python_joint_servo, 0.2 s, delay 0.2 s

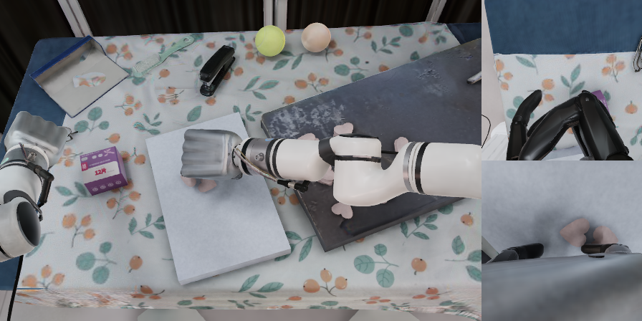R joints 70 -109 33 -62 -141 5 2, 405 128 38, 10 -1 -99, 9 100 0, 45, tips -14 92 126, -24 130 141, -27 82 85, -45 82 84, -55 84 61. L joints -74 -69 29 -117 3 74 50, 371 417 105, -13 11 -99, 99 -2 -13, 54, tips 32 86 125, 48 131 135, 39 81 78, 58 80 75, 65 81 52. Camera 21 16 740, 50 8 -86, 4 -100 -7
right.servo_j([1.218, -1.910, 0.571, -1.079, -2.464, 0.089, 0.036])
right.gripper.move(0.045)
right.move_thumb(-0.014, 0.092, 0.126)
right.move_index(-0.024, 0.130, 0.141)
right.move_middle(-0.027, 0.082, 0.085)
right.move_ring(-0.045, 0.082, 0.084)
right.move_little(-0.055, 0.084, 0.061)
left.servo_j([-1.294, -1.204, 0.511, -2.038, 0.051, 1.299, 0.870])
left.gripper.move(0.054)
left.move_thumb(0.032, 0.086, 0.125)
left.move_index(0.048, 0.131, 0.135)
left.move_middle(0.039, 0.081, 0.078)
left.move_ring(0.058, 0.080, 0.075)
left.move_little(0.065, 0.081, 0.052)

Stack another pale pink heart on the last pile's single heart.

right.servo_j([1.268, -1.848, 0.502, -1.090, -2.444, 0.155, 0.095])
right.move_little(-0.055, 0.084, 0.062)
left.gripper.move(0.055)
left.move_thumb(0.031, 0.087, 0.124)
